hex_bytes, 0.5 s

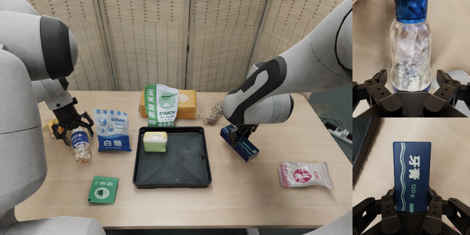R 264 642 552, 0 100 2, 86 -1 51, 47. L -368 695 584, 32 89 -32, 89 -17 41, 85. Camera 722, 2 69 72, 100 -3 0

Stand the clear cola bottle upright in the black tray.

7FF7FF7C880080080073E8017F67ED7FA8077F800B
